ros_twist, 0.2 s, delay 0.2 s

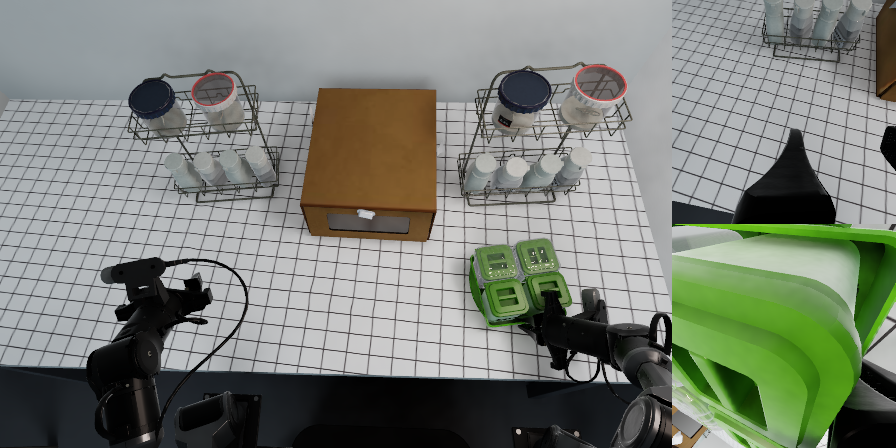R 235 -279 39, 34 42 -84, -88 -18 -45, 8. L 199 359 256, 68 20 -70, 27 -96 -1, 59. Camera 1 7 915, 44 12 -89, 10 -99 -9

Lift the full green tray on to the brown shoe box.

right_twist: {linear: {x: 0.081, y: 0.037, z: 0.184}, angular: {x: 0.01, y: 0.04, z: -0.10}}
right_gripper: {position: 0.000}
left_twist: {linear: {x: 0.000, y: 0.000, z: 0.000}, angular: {x: 0.00, y: 0.00, z: 0.00}}
left_gripper: {position: 0.060}
